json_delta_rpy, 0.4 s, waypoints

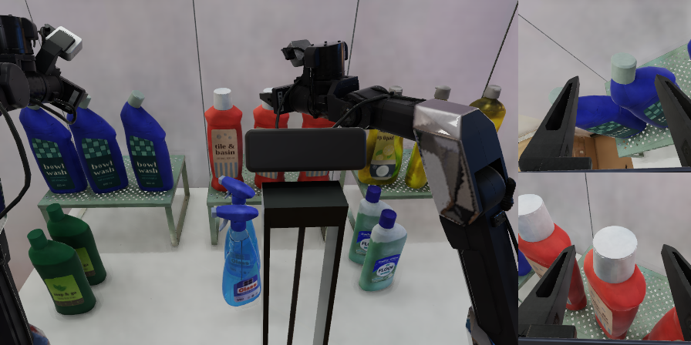R 501 -33 412, 87 44 -21, 45 -89 0, 71. L 473 387 444, 94 3 -33, -15 -84 -52, 63. Camera -218 42 692, 83 -4 -56, -5 -100 0

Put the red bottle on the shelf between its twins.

{"right": {"position": {"x": -47.6, "y": -23.5, "z": 60.1}, "rotation": {"roll": 0.1, "pitch": -0.3, "yaw": 0.1}, "grip": 0.73}, "left": {"position": {"x": 0.1, "y": 0.0, "z": 0.1}, "grip": 0.66}}
